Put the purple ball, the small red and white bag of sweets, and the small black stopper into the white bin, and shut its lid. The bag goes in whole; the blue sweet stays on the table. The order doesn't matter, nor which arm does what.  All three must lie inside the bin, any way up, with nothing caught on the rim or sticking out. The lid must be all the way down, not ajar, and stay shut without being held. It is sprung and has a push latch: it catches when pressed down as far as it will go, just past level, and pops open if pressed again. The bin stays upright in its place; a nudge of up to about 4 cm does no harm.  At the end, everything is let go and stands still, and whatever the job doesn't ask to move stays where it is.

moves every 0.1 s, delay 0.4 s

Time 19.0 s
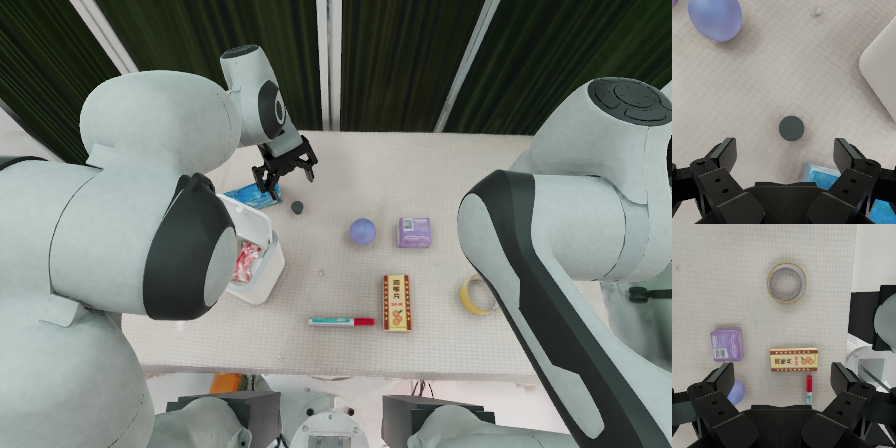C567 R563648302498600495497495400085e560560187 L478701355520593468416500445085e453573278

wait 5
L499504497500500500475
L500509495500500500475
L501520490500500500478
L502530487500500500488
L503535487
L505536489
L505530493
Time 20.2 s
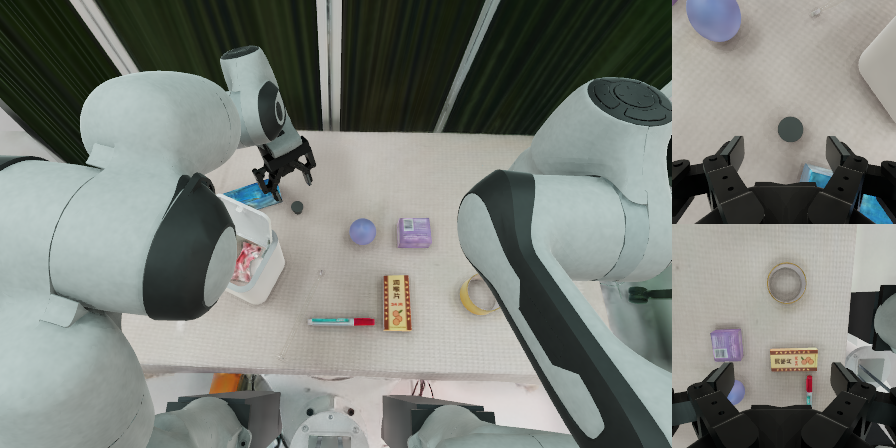C567 R563648302498600495497495400085e560560187 L478702354520593468416500445067e453573278

L505524496
L504516499
L503511501
L502508502
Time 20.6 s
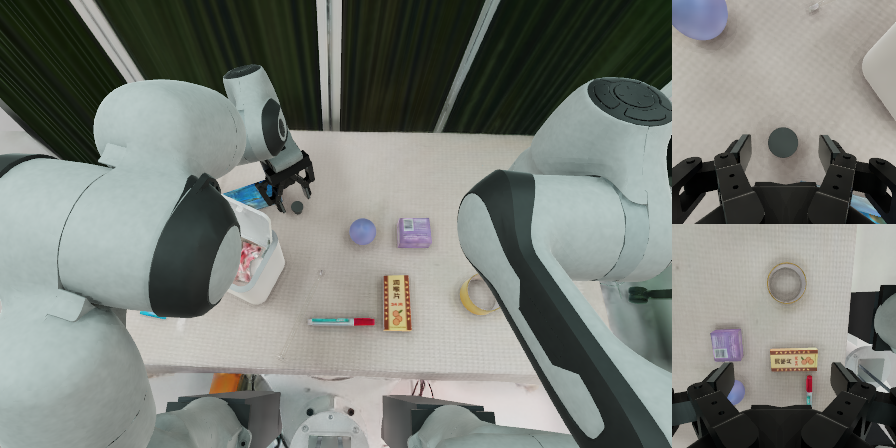C567 R563648302498600495497495400085e560560187 L478710350521592468416499445060e454575279

L502507503
L502507502
L502507502
L502506502
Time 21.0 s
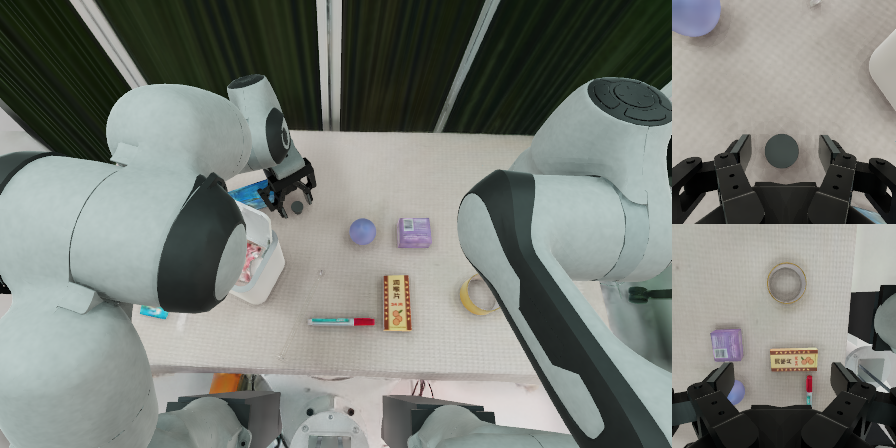C567 R563648302498600495497495400085e560560187 L479713349521592468416499445060e455576280

L502505501
L501503501
L501501502
L501499502
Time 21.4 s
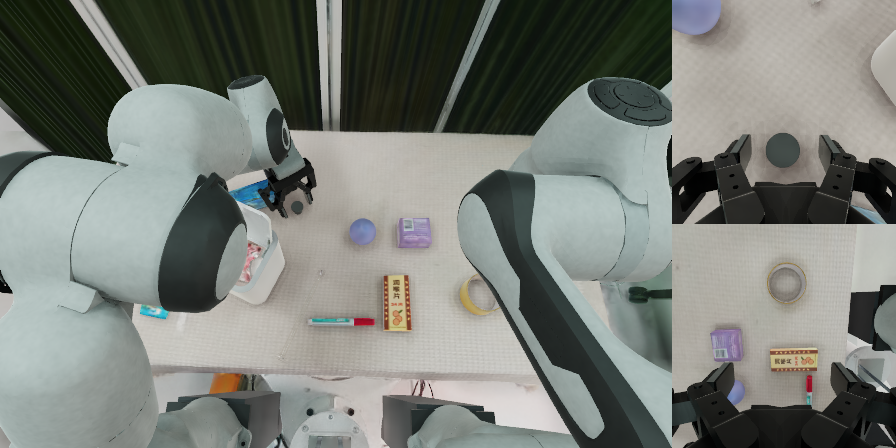C567 R563648302498600495497495400085e560560187 L479713349521593468416500445060e455576280

L500499502
L500498502
L500499502
hold
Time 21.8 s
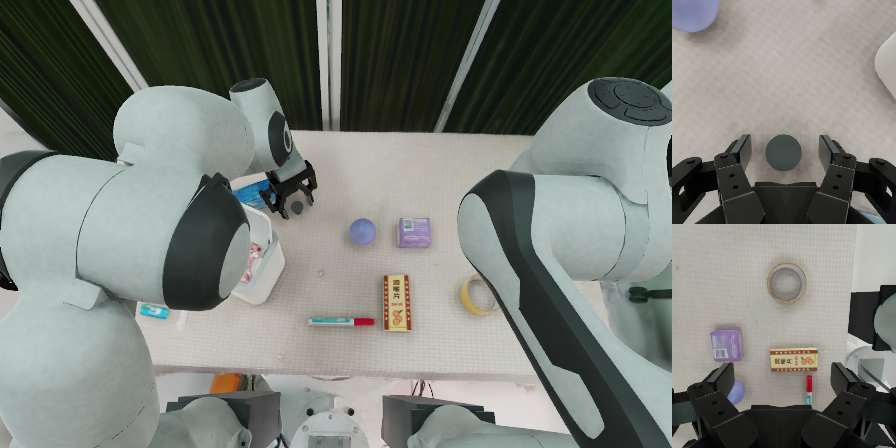C567 R563648302498600495497495400085e560560187 L479714349520593468416500446060e456577281

hold
hold
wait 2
L499500499499500500460
L499500499499500500460
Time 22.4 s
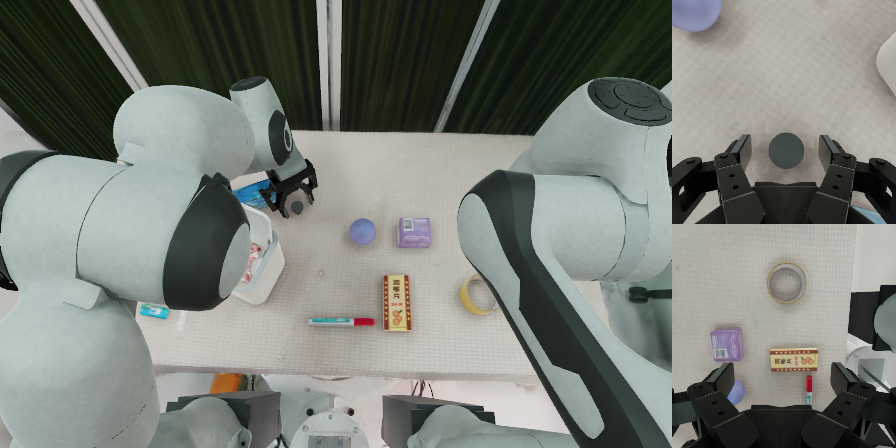C567 R563648302498600495497495400085e560560187 L480714350520593469416500446060e456577281

L499500499499500500460
L500499499499500500460
L500499499500500500463
L500499499500500500472
L500499499500500500473
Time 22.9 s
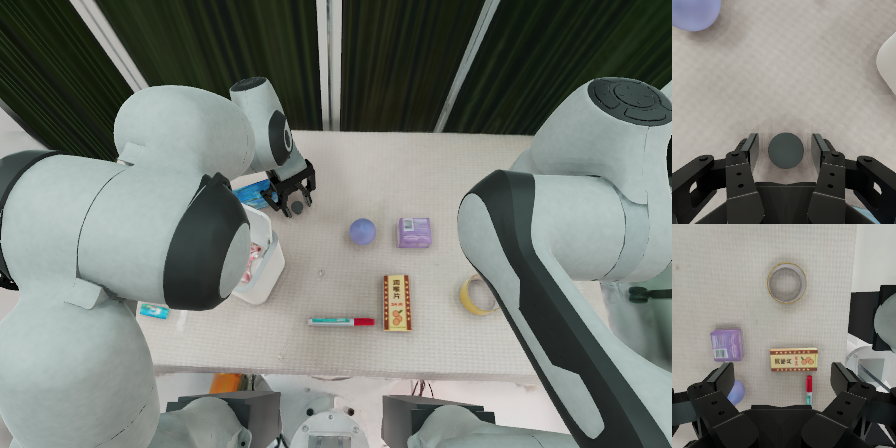C567 R563648302498600495497495400085e560560187 L479714350520593469416500445037e456577281

L500499499500500500473
hold
hold
hold
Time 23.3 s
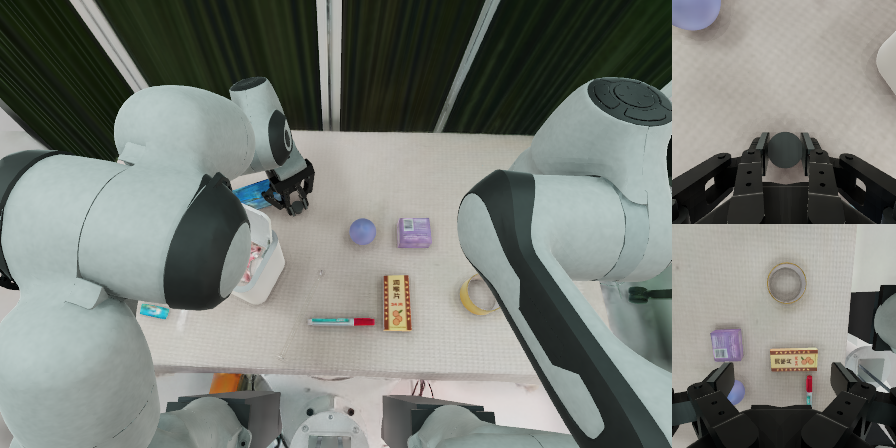C567 R563648302498600495497495400085e560560187 L479714350520593468416500445027e456577281

hold
L500492499500501500490
L500486499501502499490
L500465500503507499490
L499446500506510499490
L498426499508514499490
L496413497510517500490
L495407493510519501490
L493407489510519501490
L493409488510519501490
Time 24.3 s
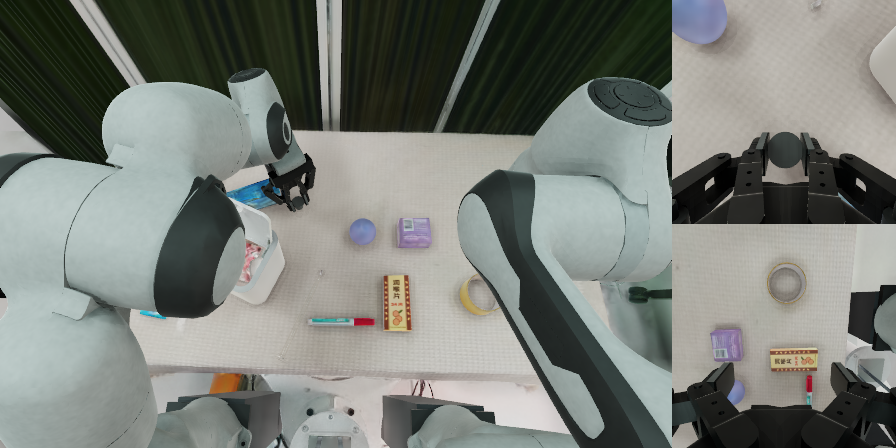C567 R563648302498600495497495400085e560560187 L480707351521593470413503450027e454574277

L492412488510519502490
L488415484509519502490
L486417482509520503490
L477427470509520503490
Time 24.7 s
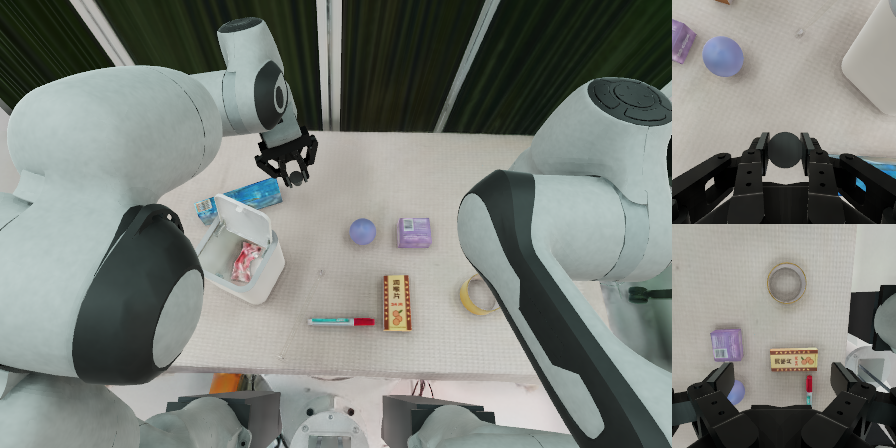C567 R563648302498600495497495400085e560560187 L481677353517595476406509468027e449563263

L470436459510519503490
L460457443510519504490
L453474429509519504490
L449492419509519504490
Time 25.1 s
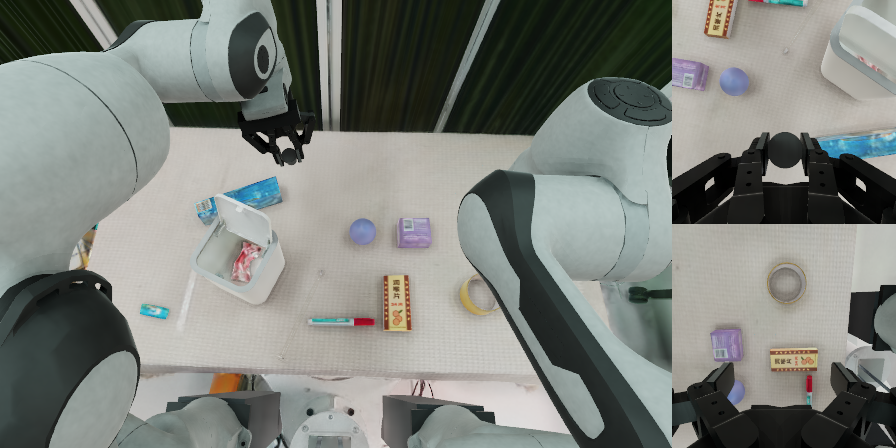C567 R563648302498600495497495400085e560560187 L479652349514597481401511487027e443556248

L448502415509520503490
L450517417510520503490
L452529422511519503490e468523400
L461548439512519503490e476523419
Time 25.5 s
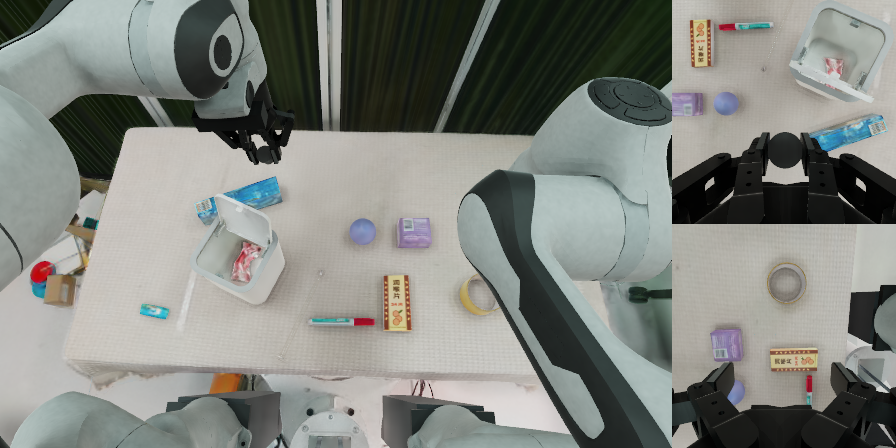C567 R563648302498600495497495400085e560560187 L469640335508599485401509506027e434553230

L469562454513518504490
L480565472512516504490
L488561484511514504490
L492545494509511504490
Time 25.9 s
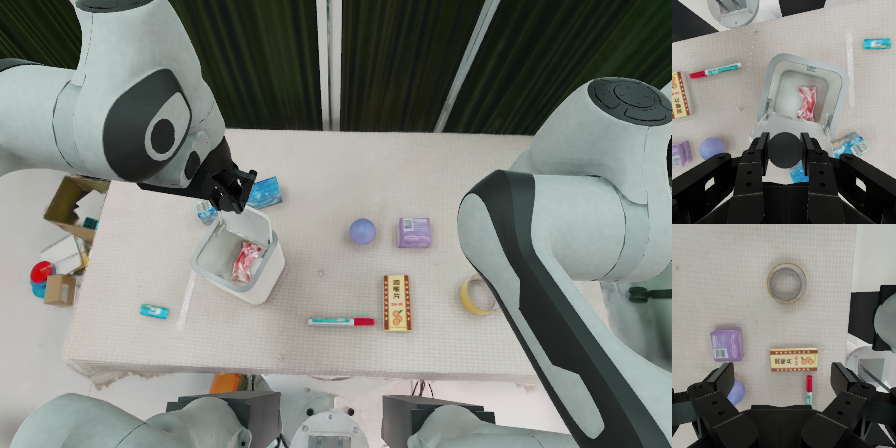C567 R563648302498600495497495400085e560560187 L455645313505599488404508525027e424555209

L493531499508508504490
L493516503506506503490
L494508505505504502490
L494503506505503502490
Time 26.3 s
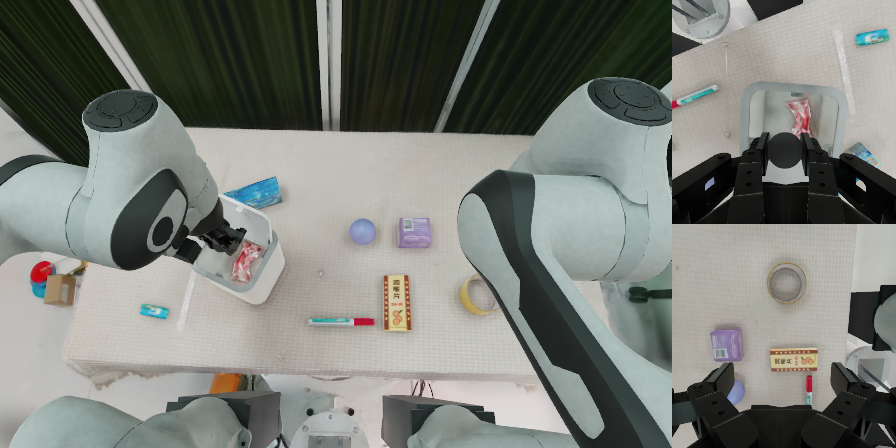C567 R563648302498600495497495400085e560560187 L452663305503600494408505539027e421558200

L494502506505502502490
L494502505505501502490
L494502505504501503490
L494502503503501502490
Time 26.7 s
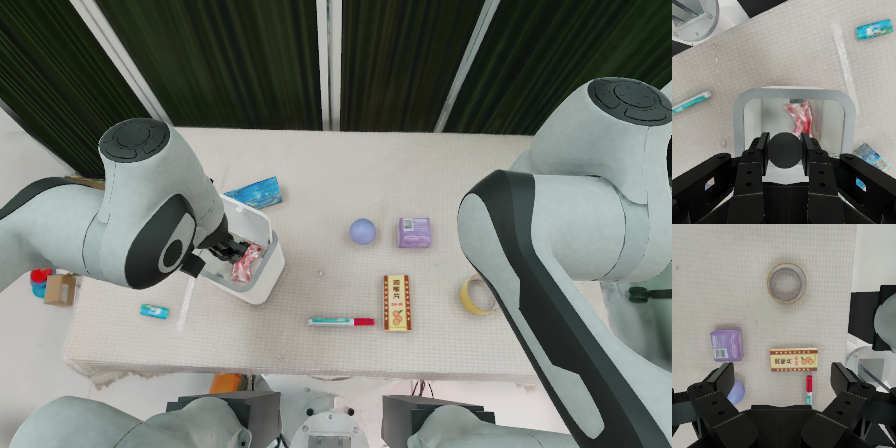C567 R563648302498600495497495400085e560560187 L452666305502600496409504542027e421558200

L495502502
L497501501
hold
hold
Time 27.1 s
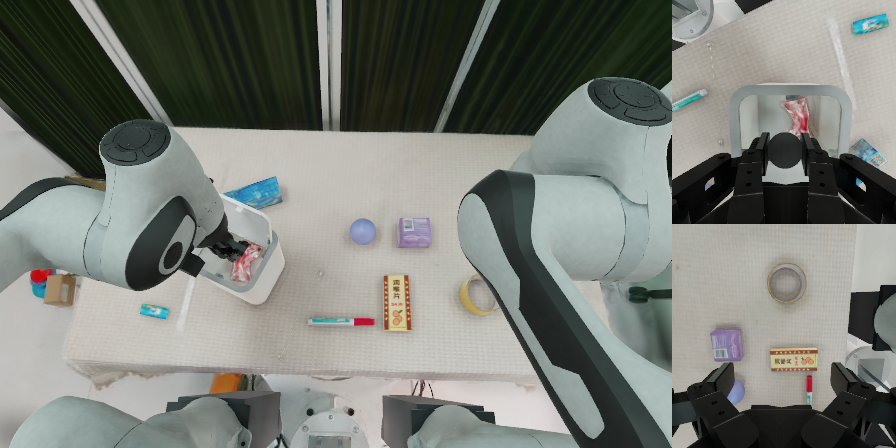C567 R563648302498600495497495400085e560560187 L451667306501600498410502543027e422558200

hold
hold
hold
hold
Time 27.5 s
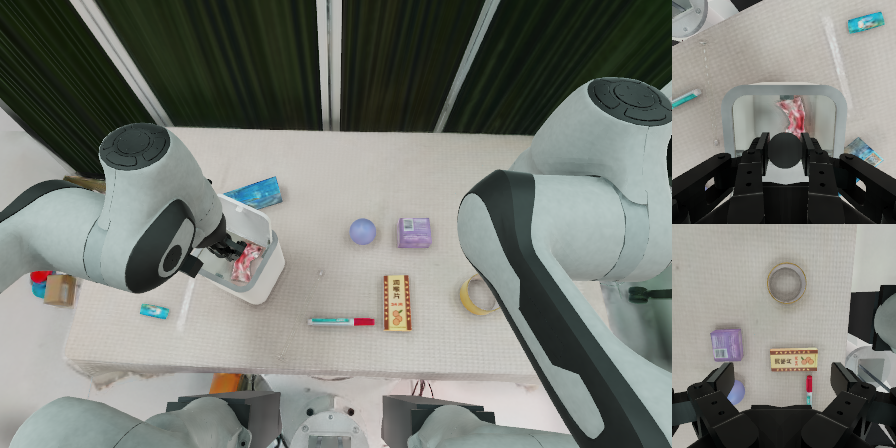C567 R563648302498600495497495400085e560560187 L450667307500600500410500543027e422558200

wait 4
L501506499
L501513500
L501523501
L501531503500499500490
L500535503
L499536504
L498535504
L497534504
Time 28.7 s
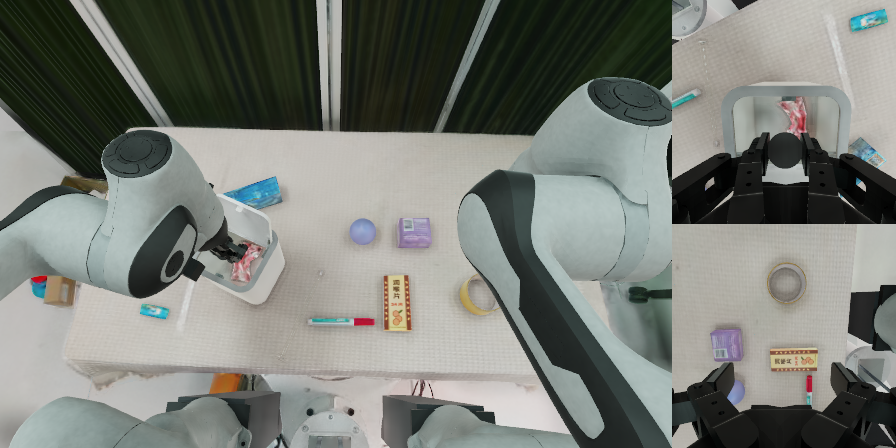C567 R563648302498600495497495400085e560560187 L451671306501600501410500544027e422558201

L497533504
L497533504
L497529504
L497526504
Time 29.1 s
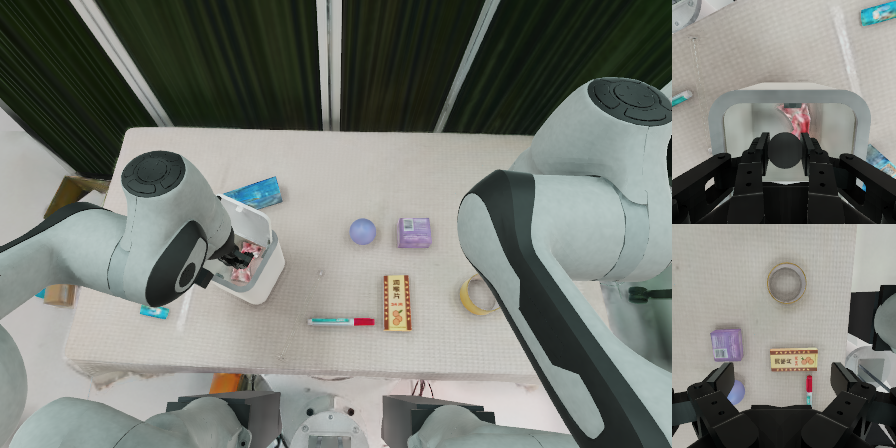C567 R563648302498600495497495400085e560560187 L451680306501600501410500544027e425556208

L498518504499499501514
L498512504499499501509
L498507504499499501509
L499504504
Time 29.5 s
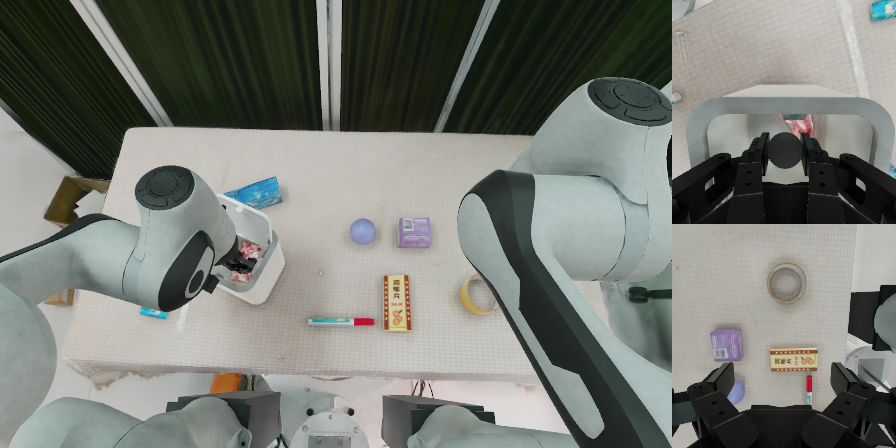C567 R563648302498600495497495400085e560560187 L451688306501600501410500543027e427554214

L499503504
L499503504
L499503504
L499502504
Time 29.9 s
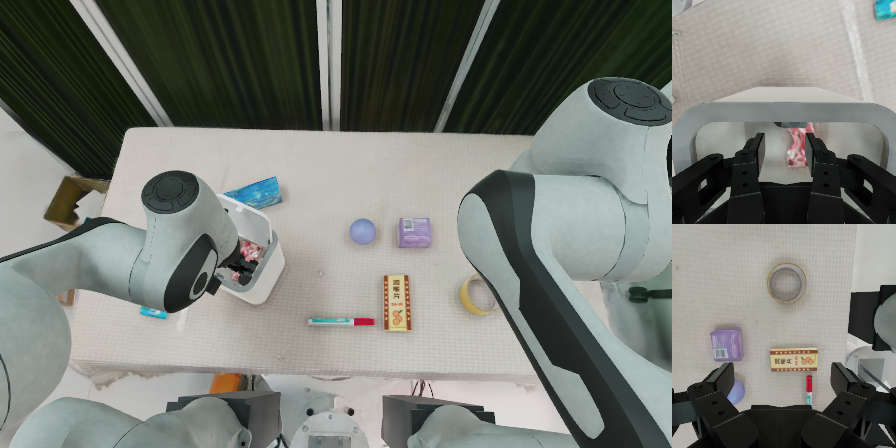C567 R563648302498600495497495400085e560560187 L451690306500600500410500543036e428553218

L500501504
L501500503
L502500502
L502500500
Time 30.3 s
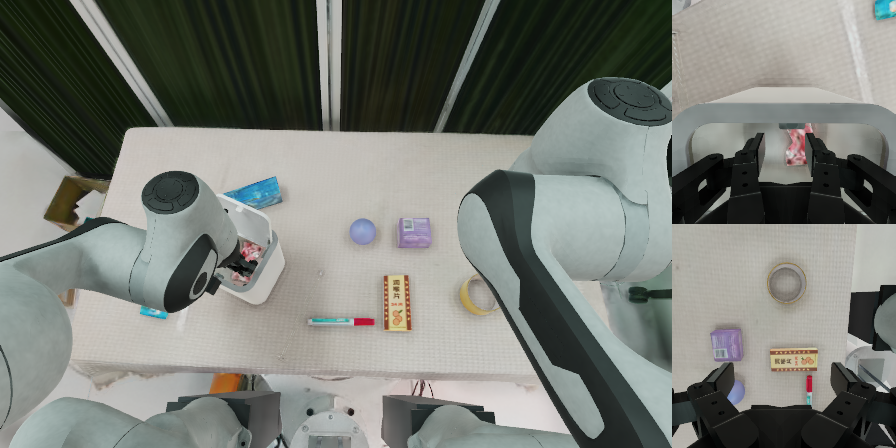C567 R563648302498600495497495400085e560560187 L450690306500600500410500543036e428553218

hold
hold
hold
hold
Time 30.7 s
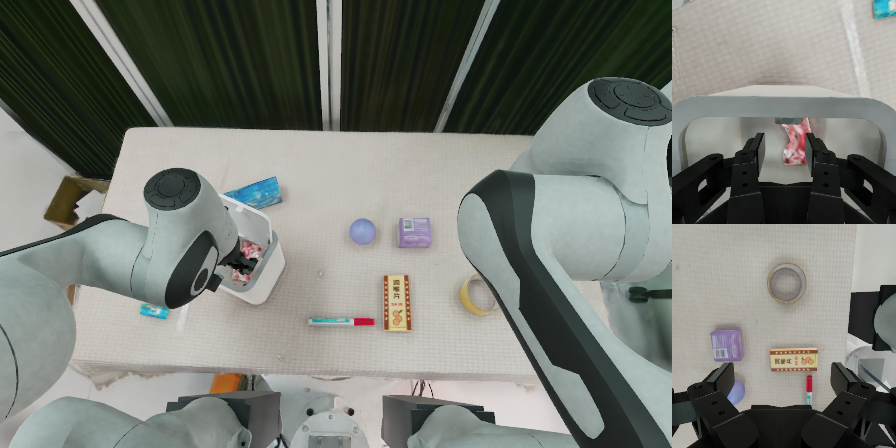C567 R563648302498600495497495400085e560560187 L450691307499600499409500542036e429553220

L500491499
L500484499
L500461499
L500441498
L509424494500501499540
L518416489501501499540
L540429478501503499540
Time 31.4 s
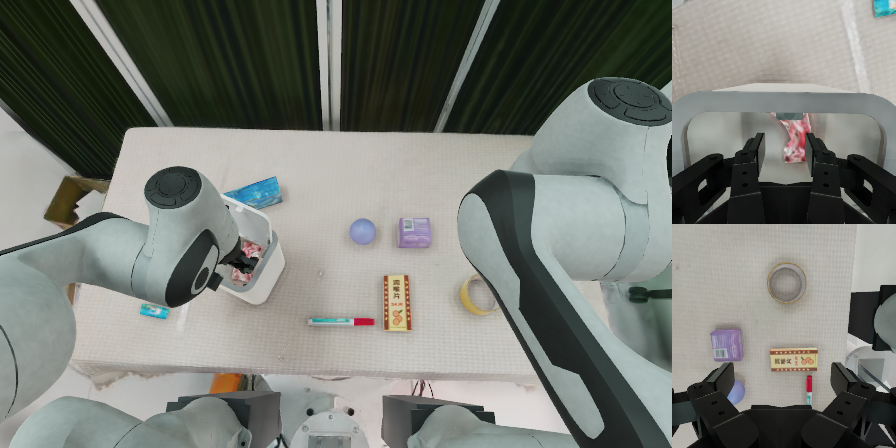C567 R563648302498600495497495400085e560560187 L450689307499600499409500542036e428554217

L558445469501505499537
L577471469500507498527
L586491472498508498518
L584511491497508499509
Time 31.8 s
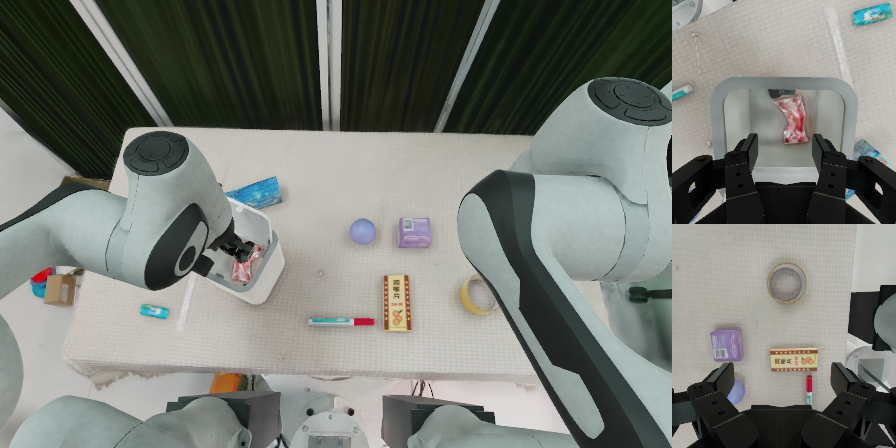C567 R563648302498600495497495400085e560560187 L453668308498600500410499543058e423557205

L581524511496507499500
L574536535497507500500
L569545550496507500500
L566550558495507500500
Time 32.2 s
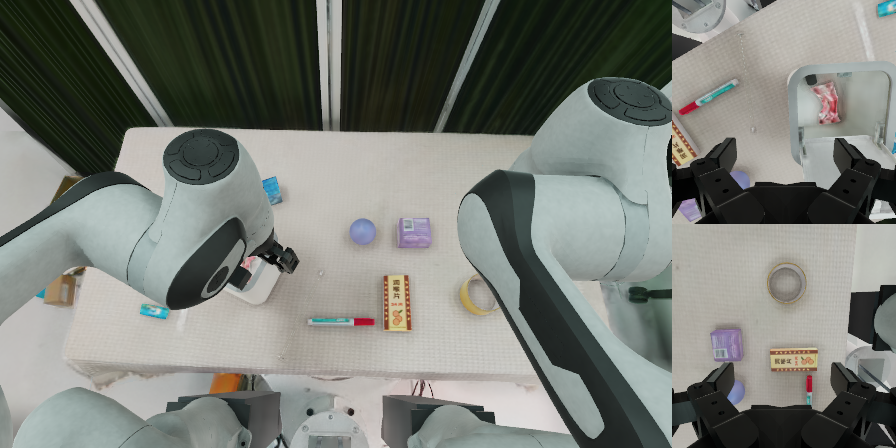C567 R563648302498600495497495400085e560560187 L476661300499600503414498550085e421558203

L566552561495508500500
L565553560495508500500
L564553559496509499500
L555551549496509499500
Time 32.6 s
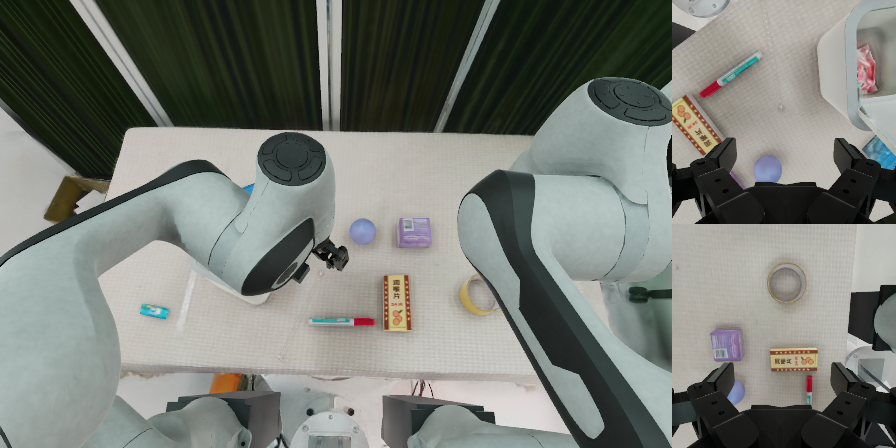C567 R563648302498600495497495400085e560560187 L493668308500600504417497556085e431554218

L546549541497509499500
L532539527497507499500
L522530517498506499500
L513517509498505498500
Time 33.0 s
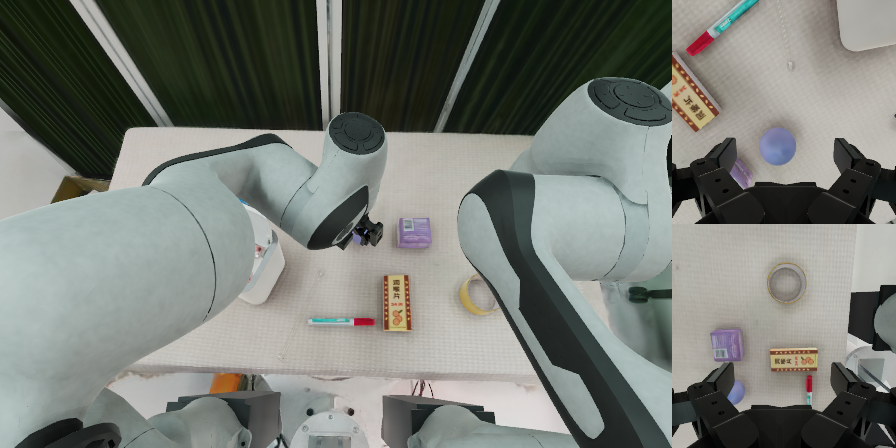C567 R563648302498600495497495400085e560560187 L511684326499600502421498562085e450556245

L509507505499504498500
L506501502499503498500
L505499500499503498500
L504500499499503498500
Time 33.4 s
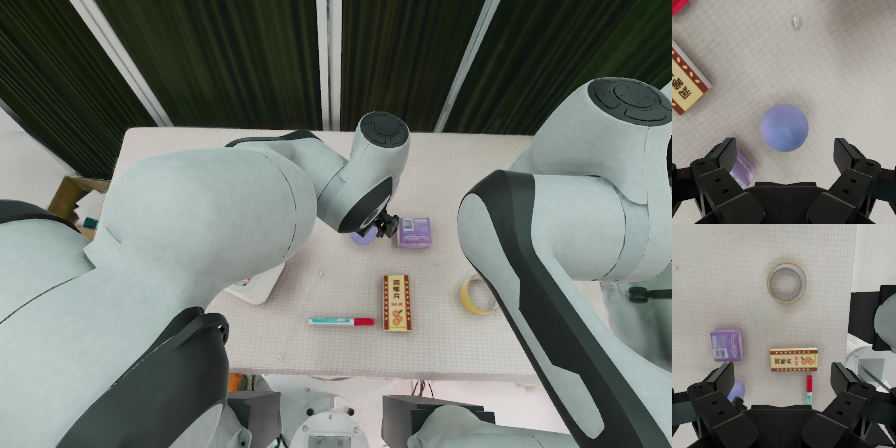C567 R563648302498600495497495400085e560560187 L518694332498600500423498564085e459562256

L504500499499503498500
L503500499
L503500499
hold
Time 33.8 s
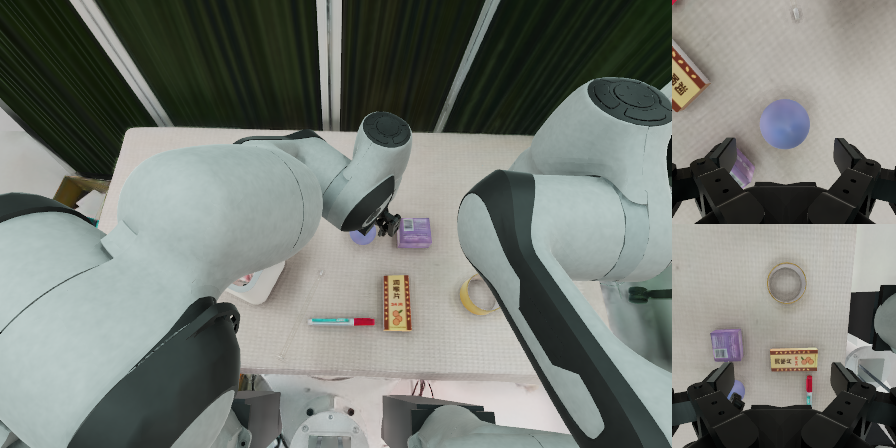C567 R563648302498600495497495400085e560560187 L519695333498600501424498565085e461563258

hold
hold
hold
hold
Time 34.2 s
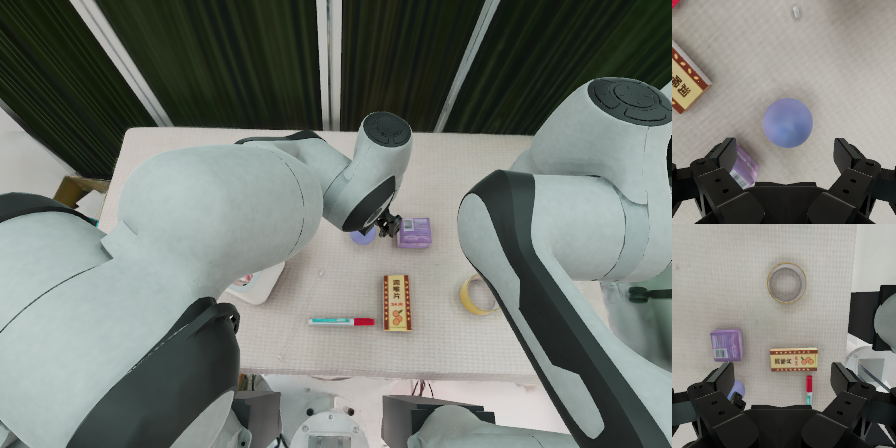C567 R563648302498600495497495400085e560560187 L520695333499600500426500567085e461563258

hold
L500508500
L499514500
L497528500
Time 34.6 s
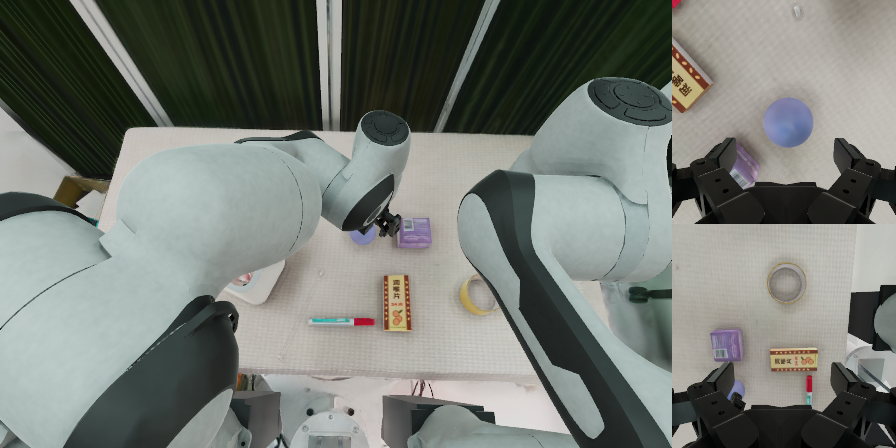C567 R563648302498600495497495400085e560560187 L520695333500600500426500567085e461563259

L495540500
L495543500
L495542499
L496533499
L497524500
L498512501
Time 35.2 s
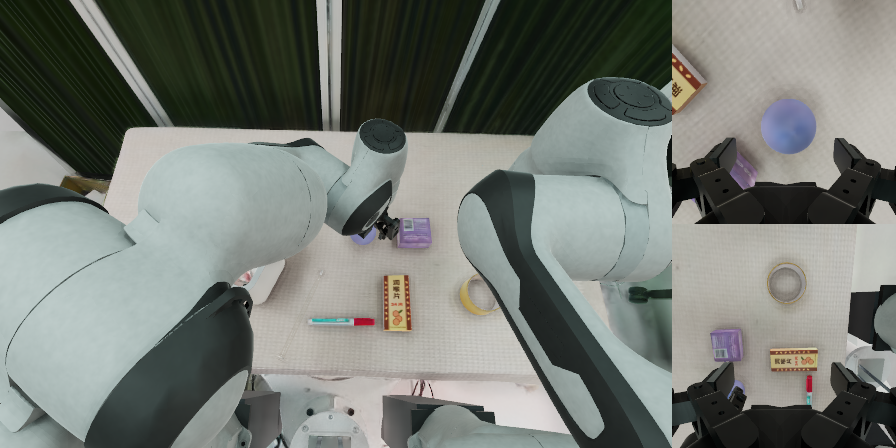C567 R563648302498600495497495400085e560560187 L520703333501600500426501567085e463566262

L498504502
L498500502
L498498502
L498498502
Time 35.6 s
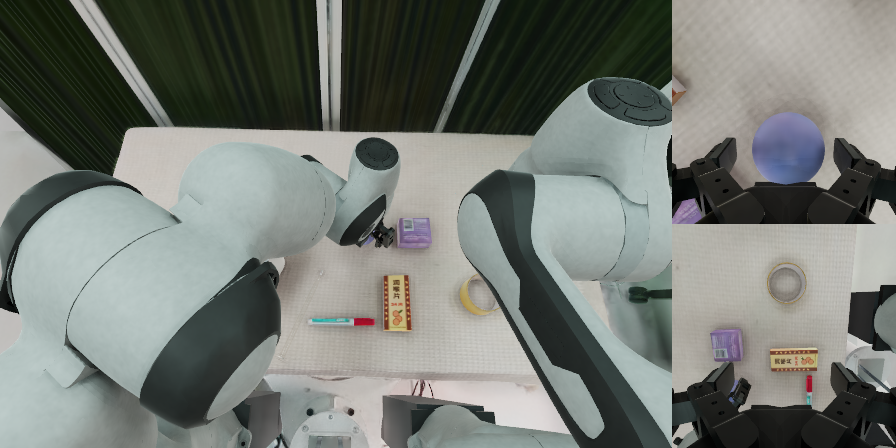C567 R563648302498600495497495400085e560560187 L519712332500600499425501567085e466570267

L498499502
L498499501
L498499501
hold
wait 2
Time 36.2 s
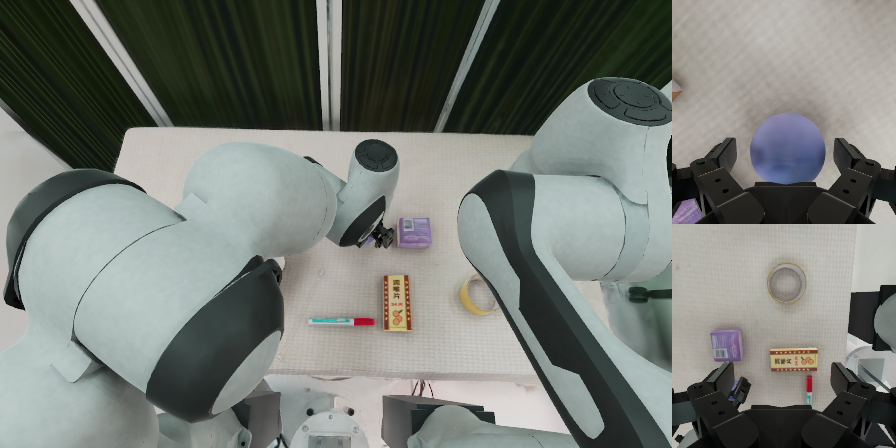C567 R563648302498600495497495400085e560560187 L519713333501600499425501567085e466570267

hold
L500499499500500501460
L500499499500500501460
L500499499500500501460
L500499499500499501460
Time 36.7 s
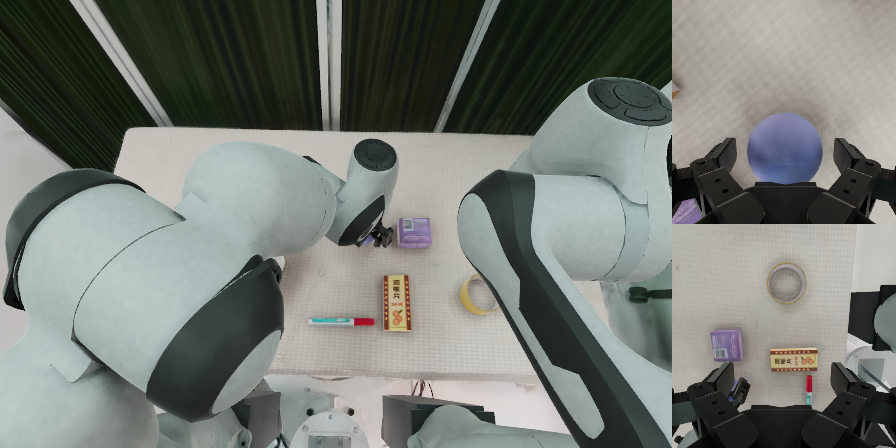C567 R563648302498600495497495400085e560560187 L518713333500600500426501567085e466570267

L500499499500499500460
L499500498499499500460
L499500498499499500460
L499500498499499500460
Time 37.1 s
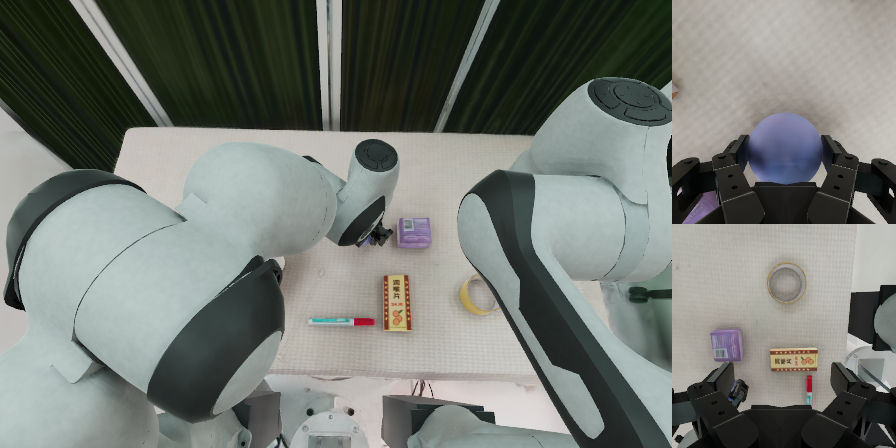C567 R563648302498600495497495400085e560560187 L519712333500600500426500567060e467570267

hold
hold
hold
hold
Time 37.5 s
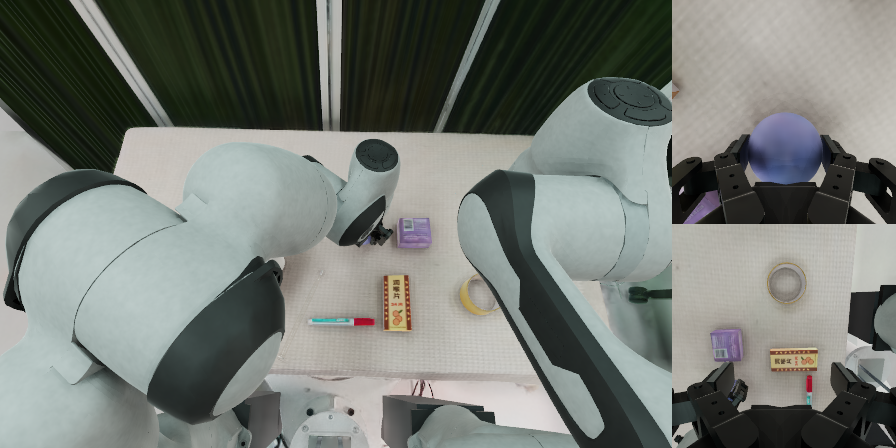C567 R563648302498600495497495400085e560560187 L519712333500600500426500567060e467570267

L500492499
L500484500500498500490
L500462500500497500490
L501442500500496500490
L500422500500495499490
L500409498501494499490
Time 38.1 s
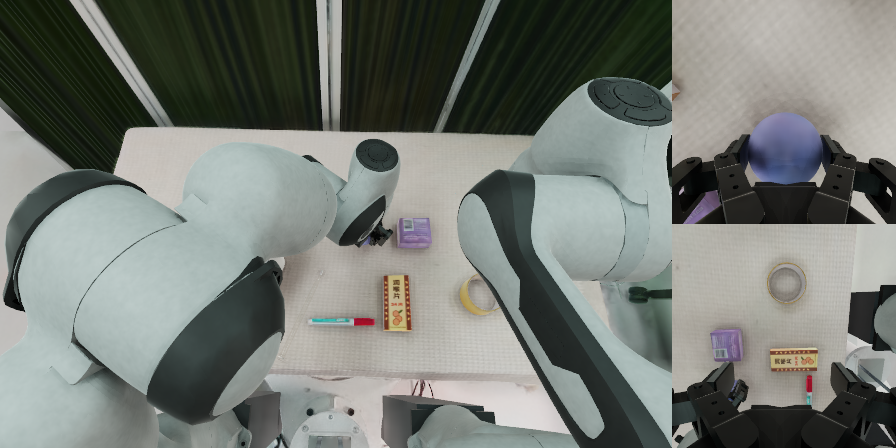C567 R563648302498600495497495400085e560560187 L518712333499600499426500567060e466569266

L492406489501494499490
L484409480500493499490
L469427463500493499490
L456444450500493498490
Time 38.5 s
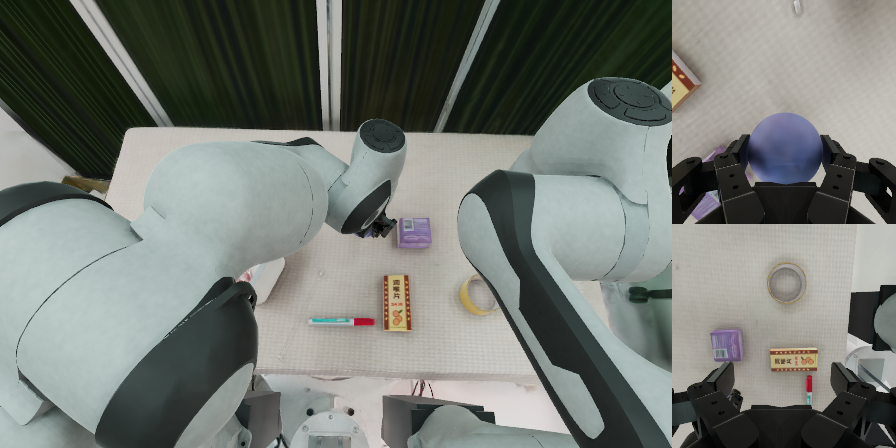C567 R563648302498600495497495400085e560560187 L518694334499600499423499563060e460563258

L443468436500493498490
L436484428500493498490
L432493426500493497490
L430497426501493497490
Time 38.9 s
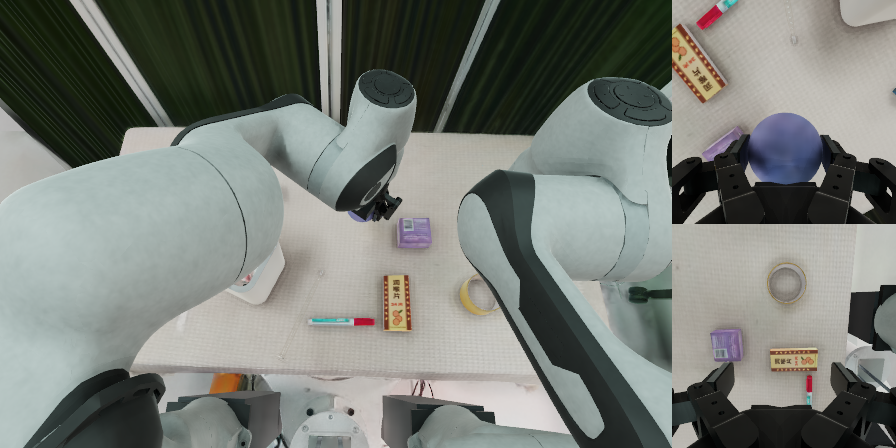C567 R563648302498600495497495400085e560560187 L514671330498600500419498559060e450556245

L424497440501494497490
L418498453502494496490
L415499479503494496490
L414500500503496497490
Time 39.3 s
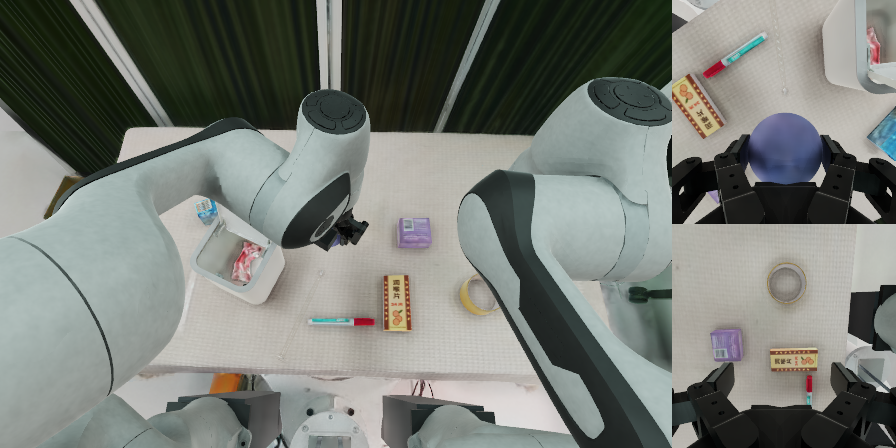C567 R563648302498600495497495400085e560560187 L494665311497600498415498552060e434553222

L425501512503497498490
L437502518
L457503516502501499490
L472503513
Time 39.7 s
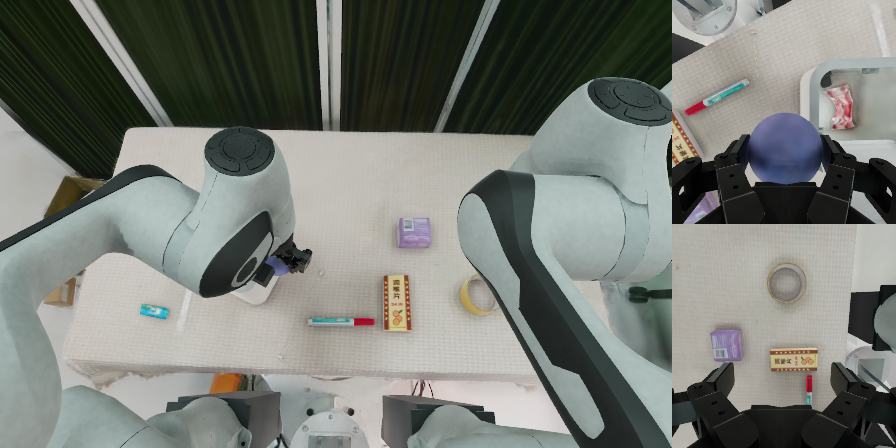C567 R563648302498600495497495400085e560560187 L469665302499600498410500544060e423556205

L486502510502503500490
L494501508502503500490
L497501508502503500490
L498501508502503500490
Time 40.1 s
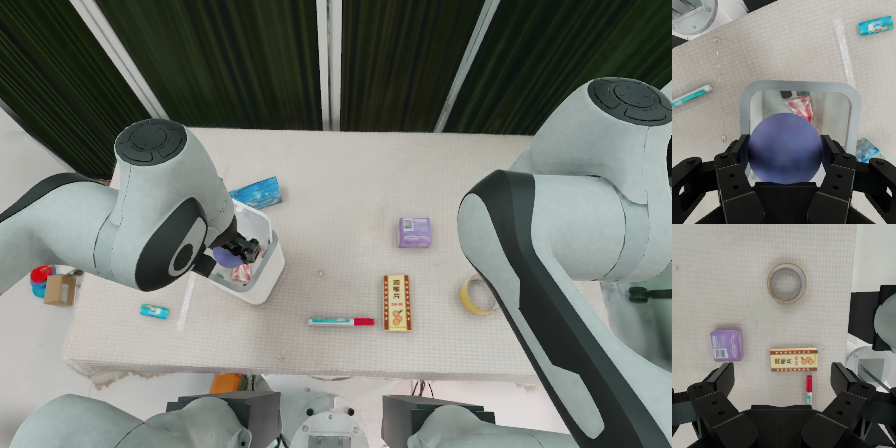C567 R563648302498600495497495400085e560560187 L454666306500600498408501540060e421558201

L498501508502503500490
L498501508502503500490
L498501507502503500490
L498501506
L499501504
L499500502
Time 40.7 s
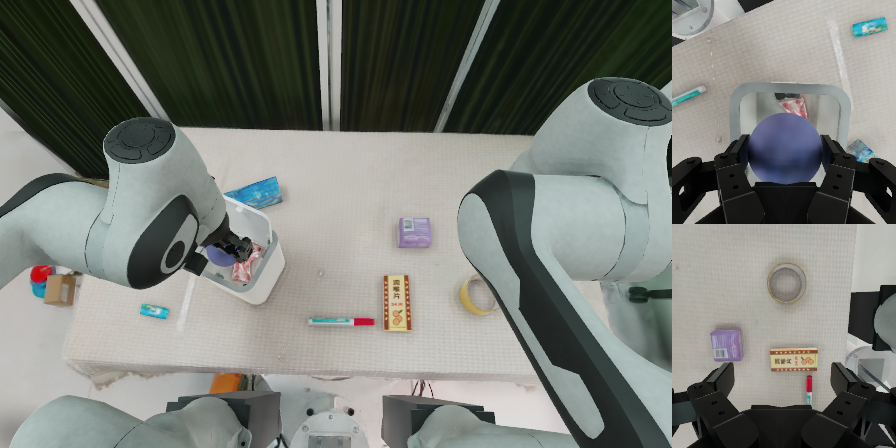C567 R563648302498600495497495400085e560560187 L452666307500600498409500541060e422558201

hold
hold
hold
hold
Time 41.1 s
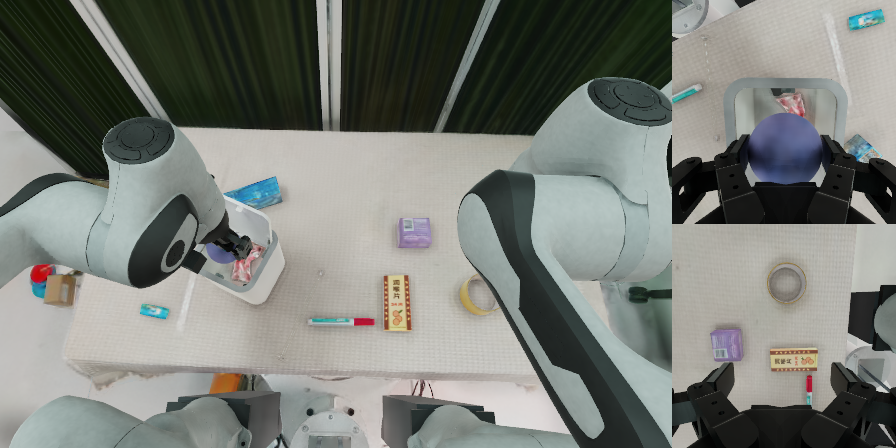C567 R563648302498600495497495400085e560560187 L451666308500600500410500543060e422558201

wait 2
L500506500
L501512501500501500490
L501521501
L501528500
L501533498
L501534496
L501533496
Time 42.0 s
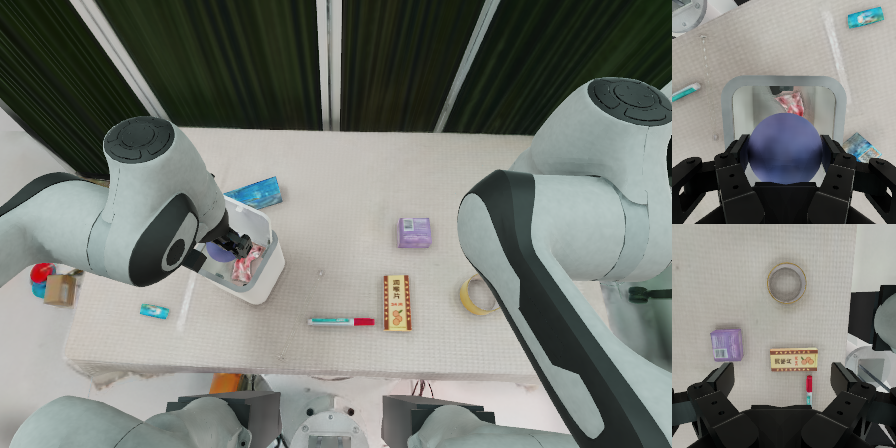C567 R563648302498600495497495400085e560560187 L451667309500600500410500543060e423557203

L501532496
L501527496
L501523496
L502516497500501500514
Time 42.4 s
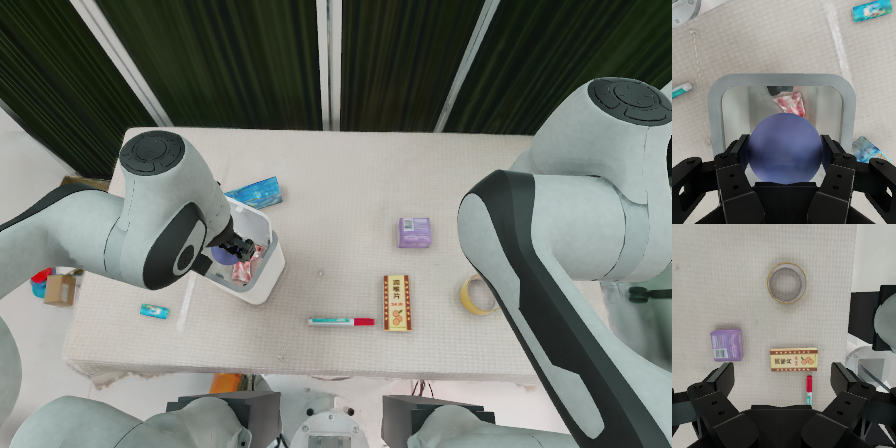C567 R563648302498600495497495400085e560560187 L451675309500600500410500543060e424555208

L502510497500501499506
L502505497500501499506
L502503497
L503502497
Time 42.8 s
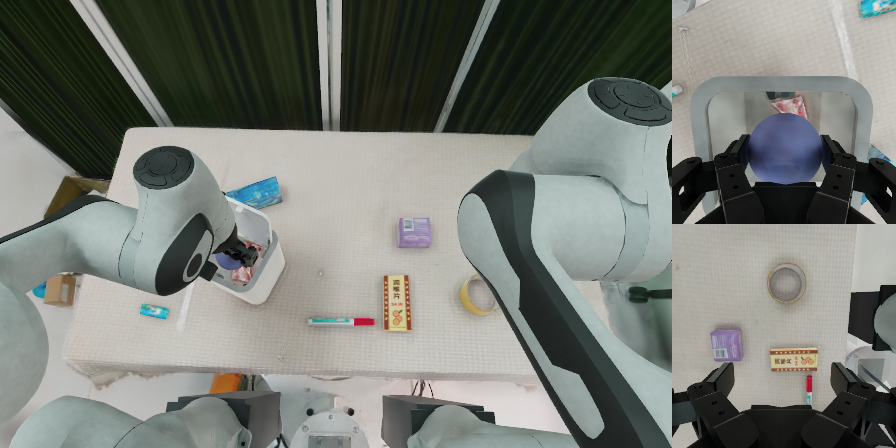C567 R563648302498600495497495400085e560560187 L451683309499600499410500543060e426554214

L503502497
L503502496
L503502496
L503501497
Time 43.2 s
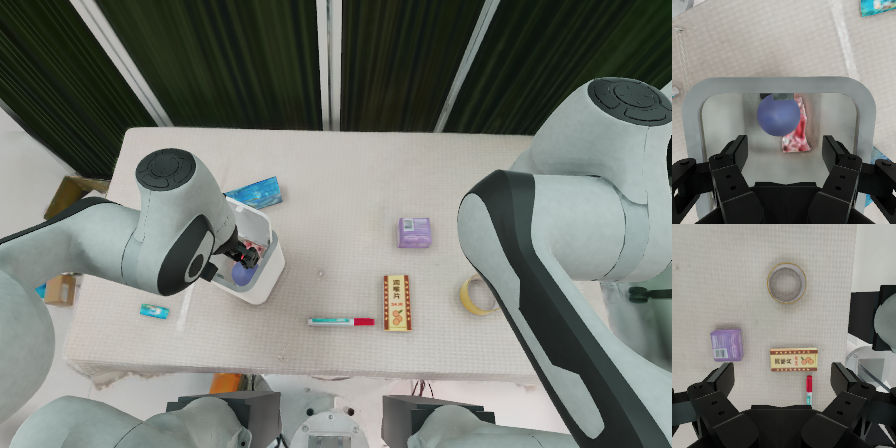C567 R563648302498600495497495400085e560560187 L450683309499600499410500544066e427554215

L502500498
hold
hold
hold
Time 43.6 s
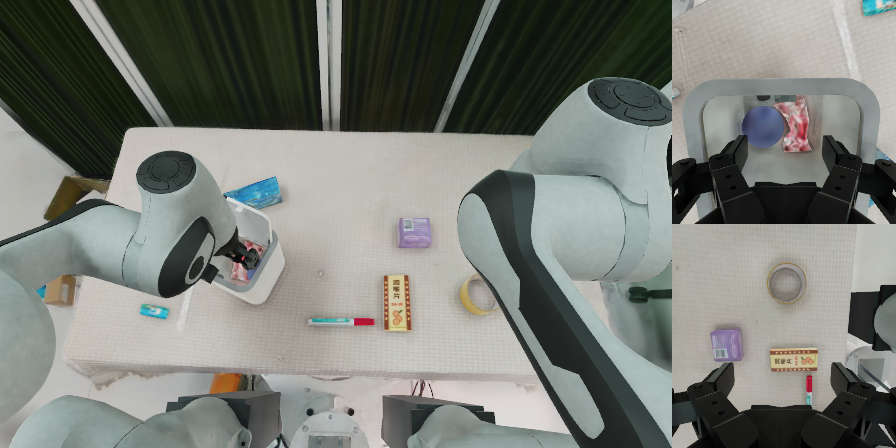C567 R563648302498600495497495400085e560560187 L451684308500600499410500544066e427554215

hold
hold
hold
hold
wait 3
